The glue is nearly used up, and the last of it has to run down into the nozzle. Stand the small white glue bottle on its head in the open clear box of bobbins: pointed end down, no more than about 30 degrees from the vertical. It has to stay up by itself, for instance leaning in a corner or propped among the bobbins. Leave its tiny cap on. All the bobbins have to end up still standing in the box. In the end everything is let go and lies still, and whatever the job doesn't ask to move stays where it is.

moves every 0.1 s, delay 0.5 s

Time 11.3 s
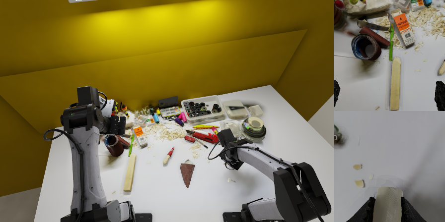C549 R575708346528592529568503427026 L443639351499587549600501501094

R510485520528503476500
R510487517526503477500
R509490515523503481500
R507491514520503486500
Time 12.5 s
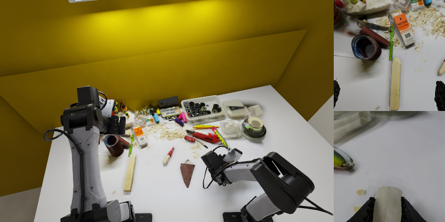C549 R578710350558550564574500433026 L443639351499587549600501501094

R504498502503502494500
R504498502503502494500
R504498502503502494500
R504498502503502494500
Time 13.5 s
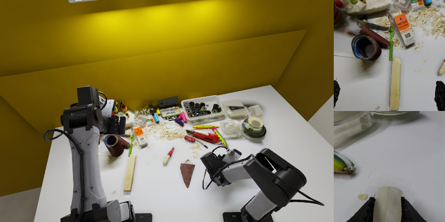C549 R579710351561545566573501432026 L443639351499587549600501501094

R502499501
R502499500
R502499500
R502499500
R502499500
R502499500
R501499500
R501499500
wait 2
R501499501500500499532
R501499501500500499532
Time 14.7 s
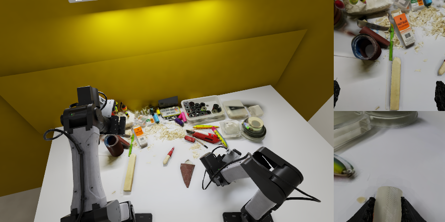C549 R579710352562542566572501431026 L443639351499587549600501501094

R500499501500500500520
R500498501
R500498501
R500498501
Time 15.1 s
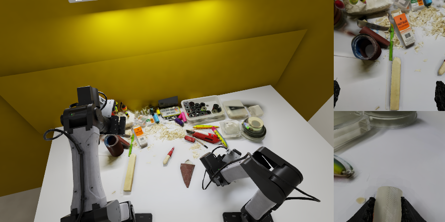C549 R579710352562542566572501431032 L443639351499587549600501501094

R500495501499501503495
R500491501497501506495
R499484501492502513490
R497478503490503519491
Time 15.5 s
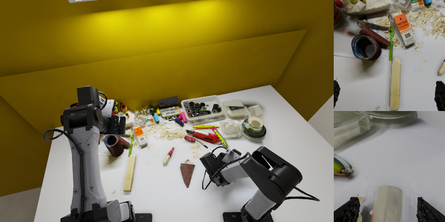C549 R579710351563542566573499431058 L443639351499587549600501501094

R497479503486503522508
R499487497482502521512
R500496493478500521508
R499499492477499521500
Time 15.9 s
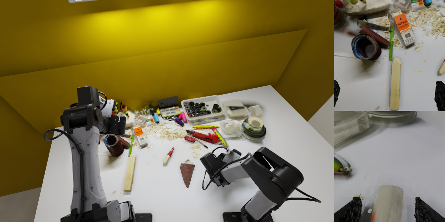C549 R579710351562544565573498431052 L443639351499587549600501501094

R497499493477498522500
R494497495478497522500
R493496495479496523500
R492496495479496523500
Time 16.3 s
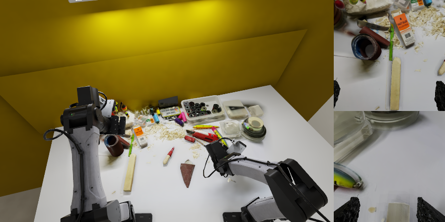C549 R580702354555560558569505428057 L443639351499587549600501501094

R492498494478496523500
R492500494477495523500
R491499493478495523500
R491497493478496524500
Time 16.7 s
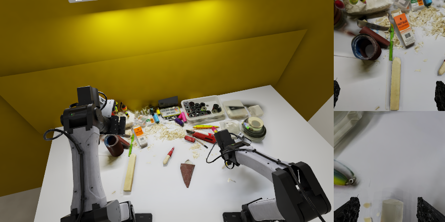C549 R581702354544579543567503426058 L443639351499587549600501501094

R490495493479496524500
R490494492479497524500
R489493491479497525500
R489492490479497525500
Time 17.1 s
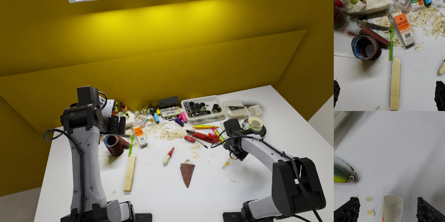C549 R582701355528592526567501425058 L443639351499587549600501501094

R489491490479498525500
R489489488479498525500
R488488487478498526500
R488487487478499526500
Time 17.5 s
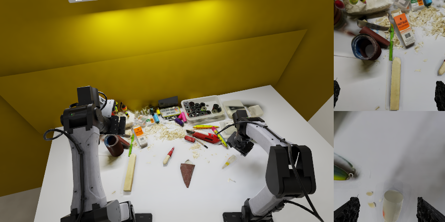C549 R583700357510599508567499426058 L443639351499587549600501501094

R487488486483500521500
R486488484488500516500
R486487484492501511500
R488487489494502509500
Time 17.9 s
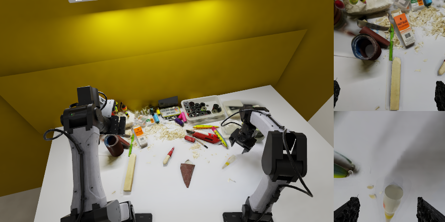C549 R584700358493599490569498427058 L443639351499587549600501501094

R490488492496502508500
R491489493496502507500
R491490494497502507500
R491490494497503507500
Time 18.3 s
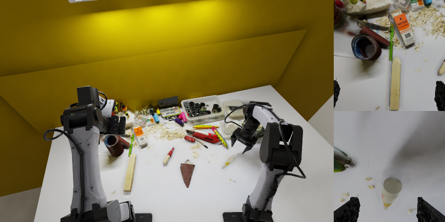C549 R584700357481595477570497429058 L443639351499587549600501501094

R491490494497503507500
R491490494497503507500
R491490494497503507500
R491490494497503507500
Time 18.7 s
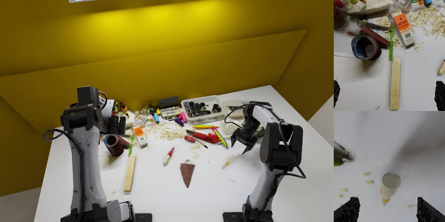C549 R583699356480595476571497430058 L443639351499587549600501501094

R493490495497502506500
R496492496498502504500
R498496497498501502500
R498498497
R499498498
R499499499
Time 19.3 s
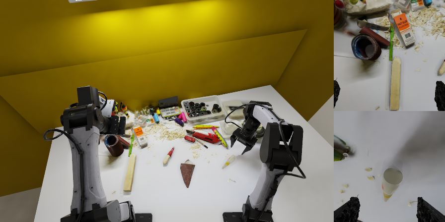C549 R582698355476594475570499429058 L443639351499587549600501501094

hold
hold
hold
hold
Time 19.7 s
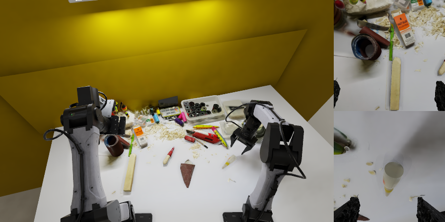C549 R582697355474593474570499428058 L443639351499587549600501501094

hold
hold
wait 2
R497509493500507500500
R495518487500513500500
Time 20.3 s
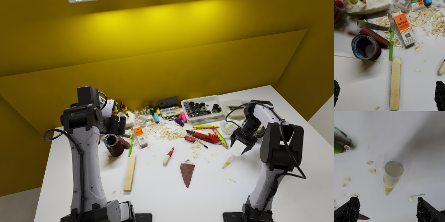C549 R581697355474593474570499428058 L443639351499587549600501501094

R493526484500514500500
R494524491504513499500
R496517503509510498500
R498509508510507497500
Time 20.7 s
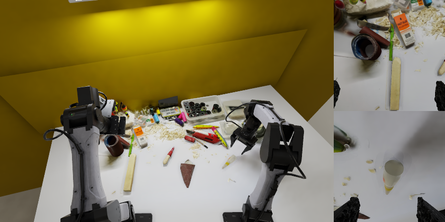C549 R581696355474593474569499428058 L443639351499587549600501501094

R498507509509505497500
R497507507508504497500
R496508504507503498500
R496507503507502498500
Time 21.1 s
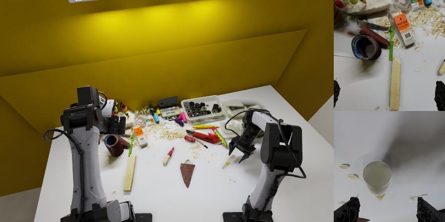C549 R579705347469590468562494422058 L443639351499587549600501501094

R496506504507502498500
R496506504507501498500
R495507504507501498500
R495504504506501498500
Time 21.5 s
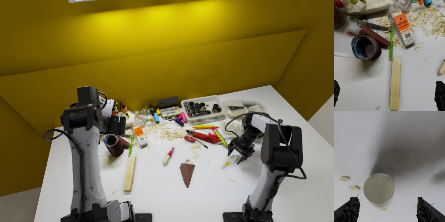C549 R578708348469591472559495420058 L443639351499587549600501501094

R496502504506501498500
R496500505506501498500
R497500504506500499500
R497499503505500499500
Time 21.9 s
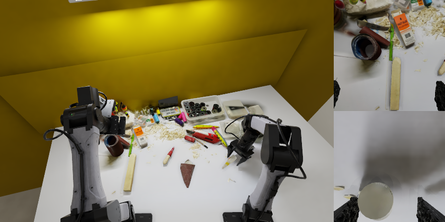C549 R578711347469591473558496419058 L443639351499587549600501501094

R496499503505500499500
R497499503505500499500
R497499502505500498500
R497499502505500498500
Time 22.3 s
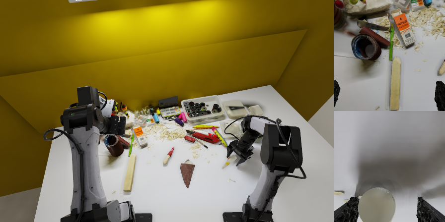C549 R578712347469591474558496419058 L443639351499587549600501501094

R497499502505500498500
R497499502505500498500
R497499502505500498500
R498499503504500499500
R499499504503500499500
R501500503
R500500502
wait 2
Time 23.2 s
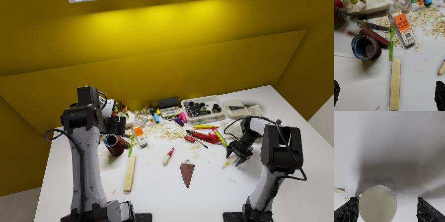C549 R577712347469592475558498419058 L443639351499587549600501501094

R500500501501500499495
R501499501501501500495
R501499501501500500490
R501499500501500500490
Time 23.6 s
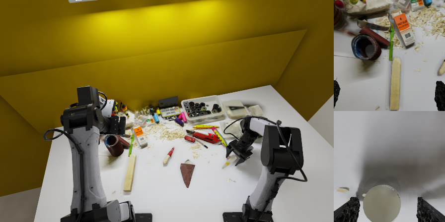C549 R577712348470592477558499419058 L443639351499587549600501501094

R501499500501500500490
R501499500501500500490
R501499500501500500490
R501499500501500500490
R501499500501500500490
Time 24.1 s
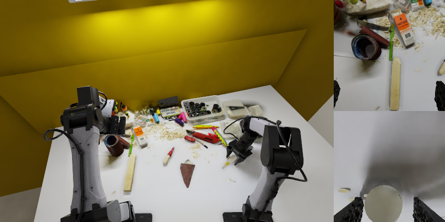C549 R577712348470592477558499419048 L443639351499587549600501501094

R501500501500500500490
R501500500500500500490
R501500500500500500490
R501500500500500500495
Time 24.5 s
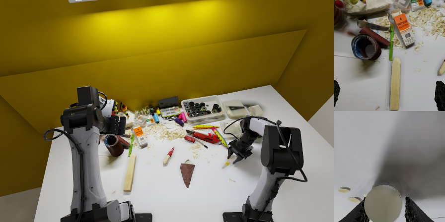C549 R577712348470593477558499419034 L443639351499587549600501501094

R501500500500500500495
R501500500500500500495
R501500500500500500505
hold
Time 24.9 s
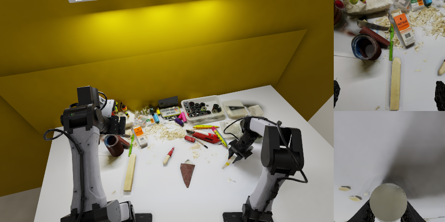C549 R577711348470593478558499419026 L443639351499587549600501501094

hold
R499492502503498499500
R499483503506496498500
R498467505512492496500
R497455506516488494500
R494451507517485492500
R494453507516484491500
R494461512516484491500
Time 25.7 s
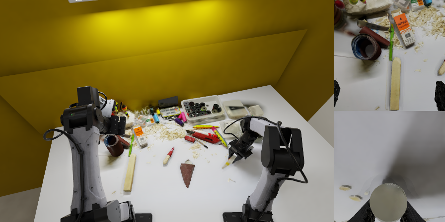C549 R577711348470593479558500419026 L443639351499587549600501501094

R494467516517484490500
R493471520518484490500
R492473526520483489500
R492472533523483489500
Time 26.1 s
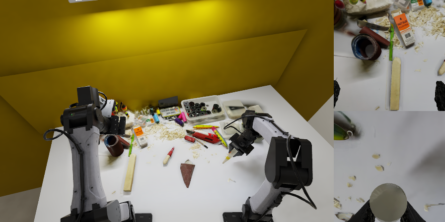C549 R575698351475597495565513425026 L443639351499587549600501501094

R492472538526484489500
R492470541528484490500
R492468542529484490500
R491469542529484489500
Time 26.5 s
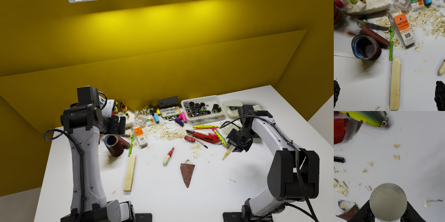C549 R571689352481598506576518438026 L443639351499587549600501501094

R490469542528484489500
R489470542528485489500
R490471541528485490500
R489471542529485490500
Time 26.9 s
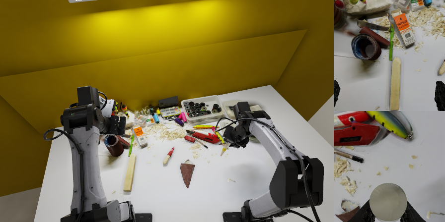C549 R567684358486597521586523454026 L443639351499587549600501501094

R487471542530485490500
R485472545530485489500
R483472548531485490500
R481472551531485490500
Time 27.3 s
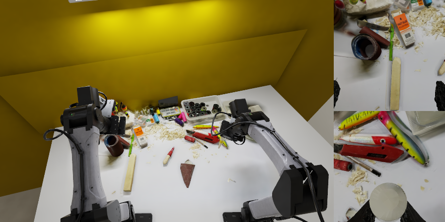C549 R563677365487591539593525473026 L443639351499587549600501501094

R480473553532485490500
R477475556532485490500
R475481558531485490500
R473485560531485490500
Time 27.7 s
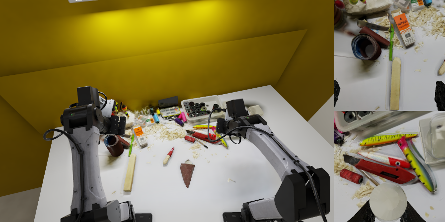C549 R559673372486583554597522492026 L443639351499587549600501501094

R472486560531485491500
R470484560529487492500
R469482557527488494500
R472481549524490496500
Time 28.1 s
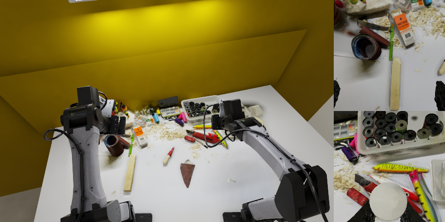C549 R553669382481570569598515511026 L443639351499587549600501501094

R474476546521493498500
R476470543519495501500
R477469541517497502500
R479474536515498502500
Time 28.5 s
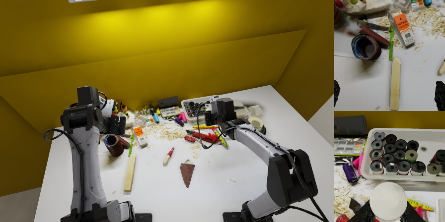C549 R547672395477559578597504526026 L443639351499587549600501501094

R482478532513498501500
R484481529512498501500
R486480528512499501500
R486480527512499501500
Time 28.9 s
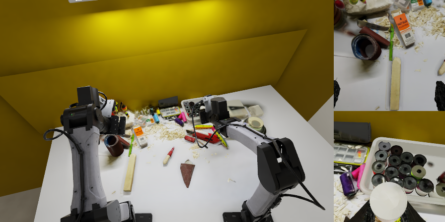C549 R542675403474554580595499531026 L443639351499587549600501501094

R485480527512499501500
R486480527511499501500
R488480525511499501500
R490480522511500501500
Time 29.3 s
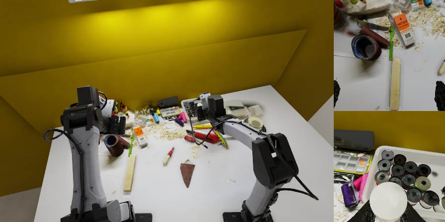C549 R539674407473552581595499533026 L443639351499587549600501501094

R491481519511500501500
R491482519510500501500
R492482519510500501500
R492482519510500501500
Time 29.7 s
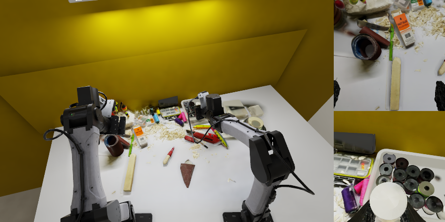C549 R537674410472551581594499533026 L443639351499587549600501501094

R492482519510500501500
R492482519510500501500
R492482519510500501500
R493483517510500501500
R496485512509500500500
R499487508507500500500
R500489506505501500500
R500491506504501500500
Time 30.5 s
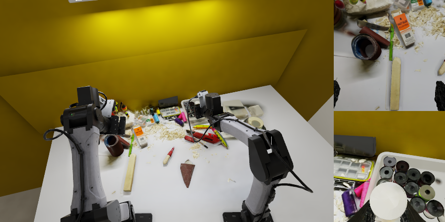C549 R536674411472550582594498534026 L443639351499587549600501501094

R500491505504501500500
R500492505504501500500
R500494504504500500500
R499494504504500500500
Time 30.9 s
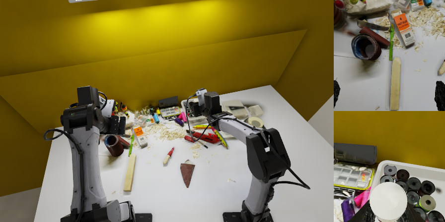C549 R535672413471546584594497534026 L443639351499587549600501501094

R499494504504500500500
R499494504503500501500
R500494504503500501500
R500495504503500501500
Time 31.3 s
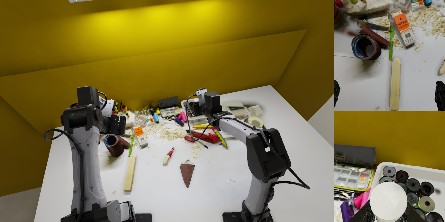C549 R535671414471546584594497534026 L443639351499587549600501501094

R499495504503500501500
R499495504503500501500
R499495504503500501500
R494500512
R488506521
R484511527502500500500
R483513526
R489506518
R492503515
R494501514503501501500
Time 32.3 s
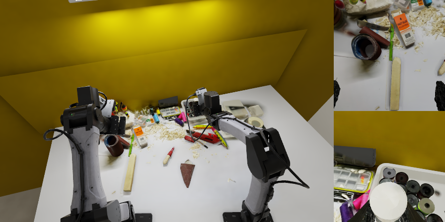C549 R534672415471545584594496534026 L443639351499587549600501501094

R494502515503501501500
R495503512
R496503509
R496502508
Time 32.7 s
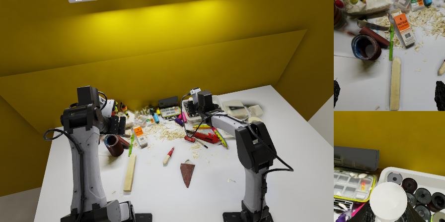C549 R529678422471547583593496535026 L443639351499587549600501501094

R496501509
R496503509
R497503509
R497503507
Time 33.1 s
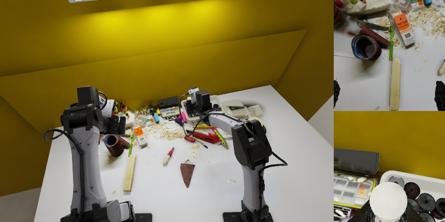C549 R527680425470546584593496535026 L443639351499587549600501501094

R498500506
R499497505502502501500
R499495504503502501500
R500495504502501501500
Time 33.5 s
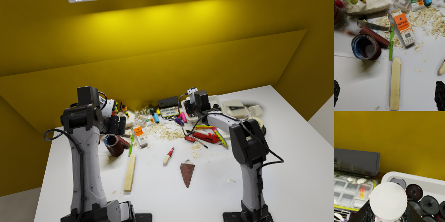C549 R526682427470546584593496535026 L443639351499587549600501501094

R500497503
R500497503
R500497503
R500498503
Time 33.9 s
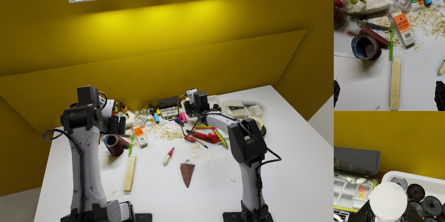C549 R525683428471546584593495535026 L443639351499587549600501501094

R500498503
R500498503
R500498503
R500498503
R500499503
R500499503
R501499502
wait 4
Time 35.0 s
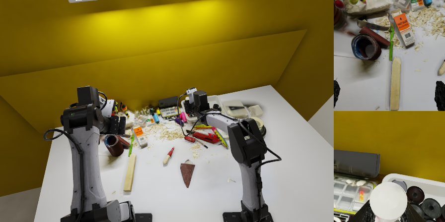C549 R525682428471545584594495535026 L443639351499587549600501501094

hold
R499502503501501501500
R497505503
R496507504502501501500
R496508503
R497507502501501501500
R498505501
R499507500
R499510500498501500500
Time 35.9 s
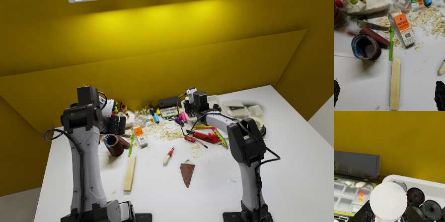C549 R525683429471544585594495535026 L443639351499587549600501501094

R499510499
R499511499
R498511499
R498510499
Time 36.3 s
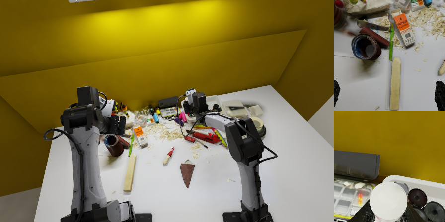C549 R524685430471543585594495535026 L443639351499587549600501501094

R498511499498500500500
R499512499
R499510499
R499510499
